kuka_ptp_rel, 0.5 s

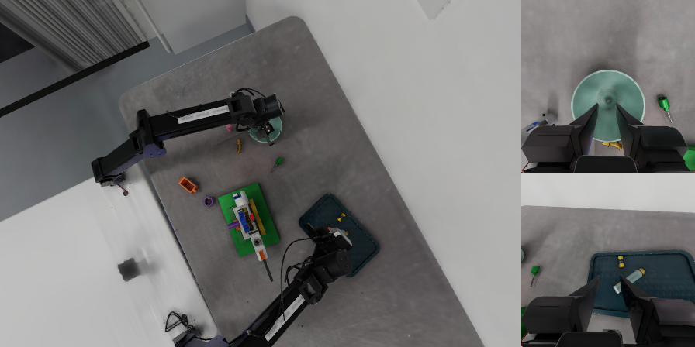R joints 6 124 96 -18 -17 0, 571 -195 89, 61 32 -72, 29 -94 -18, 35. L joints -11 143 138 -67 -2 -12, 543 212 61, 27 1 -96, 1 -100 -1, 27. Camera 413 -17 936, 5 10 -99, 88 -47 0

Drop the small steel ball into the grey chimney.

R: PTP_REL {A1 -0.58, A2 3.92, A3 2.32, A4 2.85, A5 1.37, A6 -9.81}
R: GRIP(35.4)
L: PTP_REL {A1 -0.03, A2 0.05, A3 -0.11, A4 0.13, A5 -0.01, A6 -0.02}
L: GRIP(26.0)
